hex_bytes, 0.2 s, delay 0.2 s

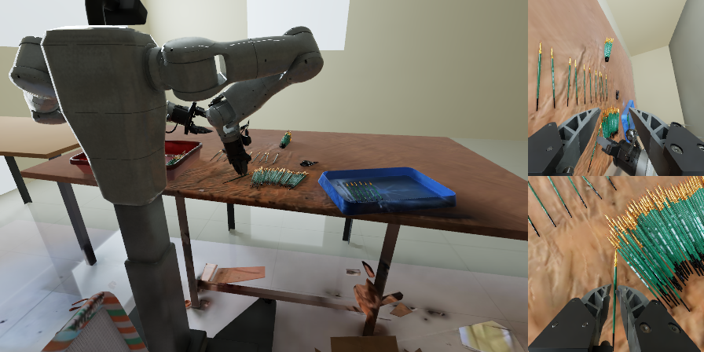R -90 399 927, 20 96 20, 70 0 -71, 13. L -222 247 1089, 91 36 19, 39 -91 -16, 47. Camera 416, 0 40 91, 100 0 0

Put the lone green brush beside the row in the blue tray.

8047FA81480B805802FFF800800800800800800661
